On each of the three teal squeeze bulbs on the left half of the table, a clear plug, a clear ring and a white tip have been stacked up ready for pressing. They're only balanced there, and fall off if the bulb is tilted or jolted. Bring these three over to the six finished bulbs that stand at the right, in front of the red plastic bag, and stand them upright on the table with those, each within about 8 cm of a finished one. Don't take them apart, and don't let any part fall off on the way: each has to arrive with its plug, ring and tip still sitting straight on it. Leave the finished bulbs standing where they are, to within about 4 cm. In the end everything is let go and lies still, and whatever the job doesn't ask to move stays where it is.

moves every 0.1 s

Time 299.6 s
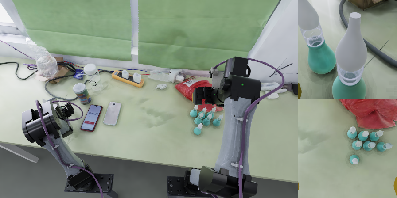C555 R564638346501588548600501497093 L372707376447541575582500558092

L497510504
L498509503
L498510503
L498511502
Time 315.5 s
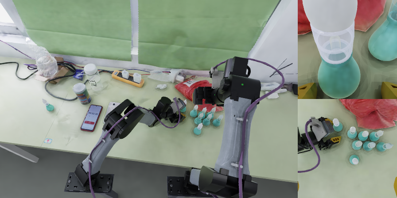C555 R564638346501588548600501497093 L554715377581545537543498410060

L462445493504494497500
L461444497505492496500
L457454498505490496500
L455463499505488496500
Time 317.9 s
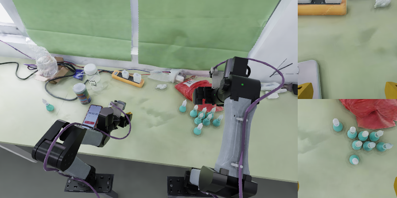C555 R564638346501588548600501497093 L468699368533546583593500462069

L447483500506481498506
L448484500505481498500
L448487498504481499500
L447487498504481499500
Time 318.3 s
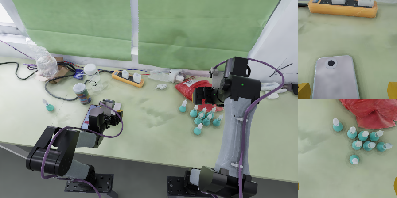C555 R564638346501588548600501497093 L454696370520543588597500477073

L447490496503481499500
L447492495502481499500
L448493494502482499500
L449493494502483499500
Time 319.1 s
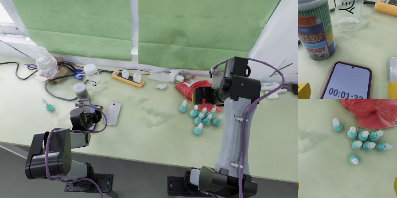C555 R564638346501588548600501497093 L422696369489543590599500511073

L451492498503484500500
L452490501503484500500
L451487504504484501500
L450486503504484501500
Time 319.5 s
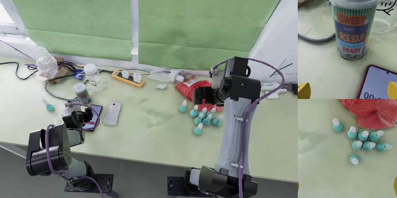C555 R564638346501588548600501497093 L408697369477544587597500526073

L449489501504483501500
L448490500504483501500
L448490500504483501500
L447487501504482502500
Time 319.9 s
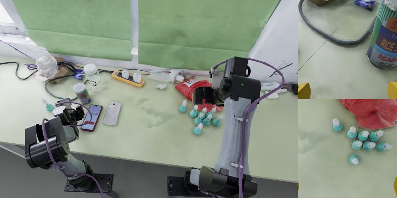C555 R564638346501588548600501497093 L396698370467545583593500537073

L446486501505482502500
L445488500505481502500
L446492498504481502500
L460491497504485502500
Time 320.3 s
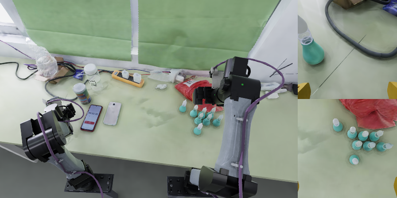C555 R564638346501588548600501497093 L381699371455545577586501550073

L465490498504487502500
L467490498505489503500
L466492499505489503500
L468492498505489503500
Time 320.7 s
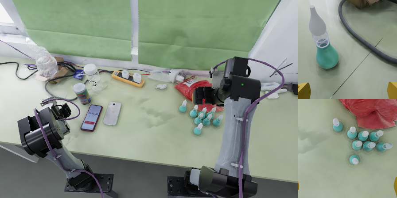C555 R564638346501588548600501497093 L374701371450546574583501556073

L473489499505490503500
L475485500506491503500
L478484499506491503500
L480487498505492503500
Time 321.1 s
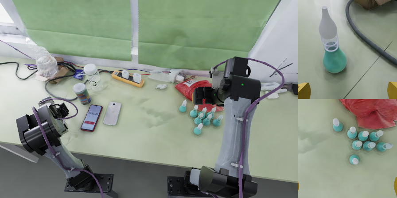C555 R564638346501588548600501497093 L370702372448546572581501558073

L481490498505492503500
L480491498505493503500
L479491498505493503500
L481487499505493504500
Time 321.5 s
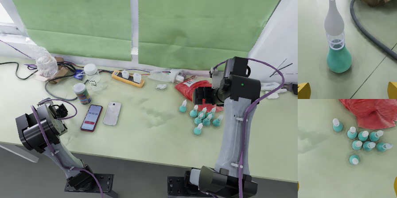C555 R564638346501588548600501497093 L368704372447547571580501559073

L485485500506494504500
L487484500506495504500
L488484499505495504500
L488485499505495503500
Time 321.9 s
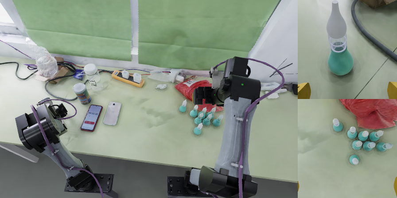C555 R564638346501588548600501497093 L367704372447546571580501560073

L488485499505495503500
L488485499505495503500
L488485499505495503500
L488485499504495503500
L488485498504494503500
L490486499504495503500
L491488498504495503500
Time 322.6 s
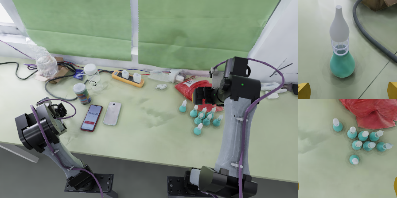C555 R564638346501588548600501497093 L366703372446545571580501560073

L492488498504496503500
L492489498504496502500
L493490498503496502500
L493490498503496502500
L493490498503496502500
L493490498503496502500
L493490498503496502500
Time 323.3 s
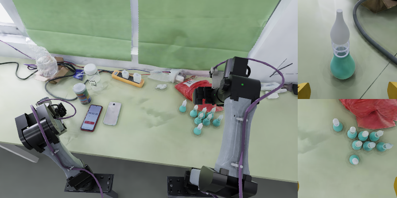C555 R564638346501588548600501497093 L366703372445544571579501561073

L493490498503496502500
L493491498503496502500
L495492498502497502500
L496493499502498501500
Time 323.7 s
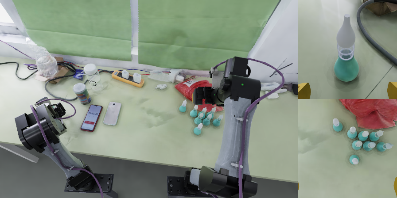C555 R564638346501588548600501497093 L365702372443543570578500563073

L498494500
L498494500
L498494500
L493500505
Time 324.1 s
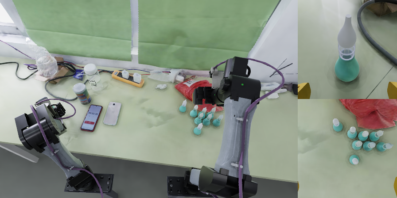C555 R564638346501588548600501497093 L364701372443542570578500563073

L488505510
L484512515
L485518514
L488517512
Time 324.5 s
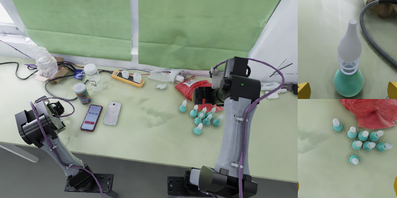C555 R564638346501588548600501497093 L360704376442541570577500564073

L491513509
L493510508
L494509507
L495509506
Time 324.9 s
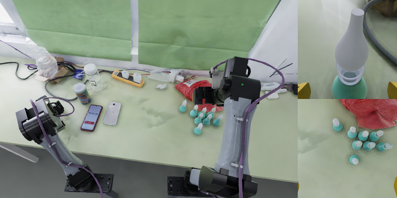C555 R564638346501588548600501497093 L358708379442541570577500564073

L496508504
L497509503
L498510502
L498511503
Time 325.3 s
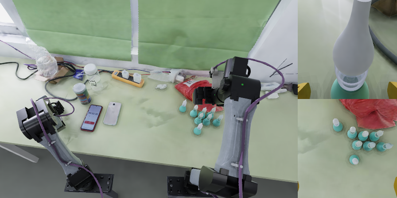C555 R564638346501588548600501497093 L357710380442541570577500564073

L499508502500501500495
L499505501500501500495
L500503501500501500495
L500503501500501500495
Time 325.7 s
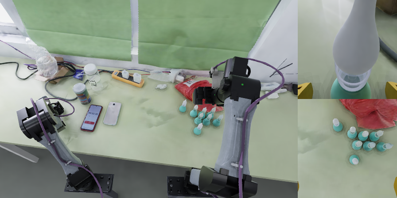C555 R564638346501588548600501497093 L356711380442541570577500564067

L501503501500501500495
L501504501499501500495
L501504501499501500495
L501504501499501500495
